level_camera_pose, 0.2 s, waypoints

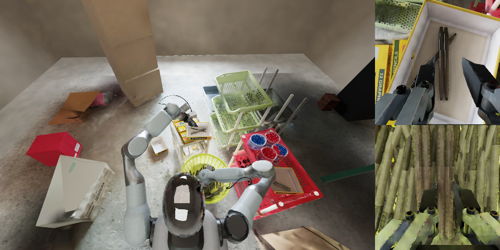R 134 1238 404, 10 97 22, 91 0 -41, 17. L 56 892 731, 57 80 20, 34 0 -94, 29. Camera 1556, -1 77 63, 100 2 0
R533810351510597522591500459017 L514723433557580520534500406029

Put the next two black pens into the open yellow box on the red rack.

R535805352509596525594500465000 L514723433557580520534499406030
